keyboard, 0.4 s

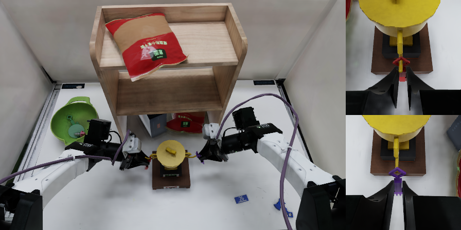R 112 697 306, -89 46 -4, -5 -1 100, 11. L -79 713 295, 94 34 3, 4 -1 -100, 11. Camera 831, 1 83 56, 100 -2 0

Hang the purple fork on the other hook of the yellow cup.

R> w1 x11 L> x11
